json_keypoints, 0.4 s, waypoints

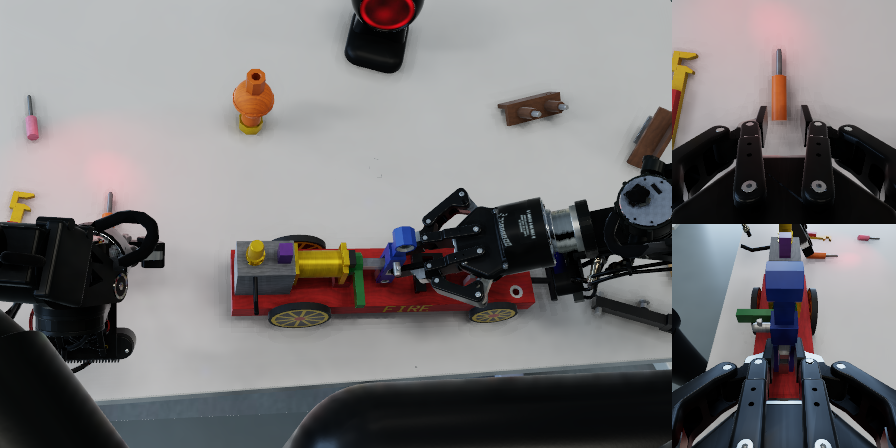R 313 -35 98, 1 87 -50, 100 0 1, 20. L 369 290 29, 51 -3 -86, -4 -100 1, 33. Camera 3 197 883, 41 -18 -89, -9 -98 16
{"right": {"points": [311.8, -139.2, 158.6, 292.5, -35.3, 98.1, 333.0, -35.4, 98.6]}, "left": {"points": [307.5, 293.2, 132.5, 367.8, 263.3, 29.6, 369.9, 316.7, 29.2]}}

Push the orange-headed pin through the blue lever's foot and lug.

{"right": {"points": [312.0, -139.1, 158.7, 303.0, -35.3, 98.3, 323.0, -35.3, 98.6]}, "left": {"points": [310.7, 295.3, 123.3, 370.6, 283.0, 19.5, 371.3, 303.0, 19.5]}}
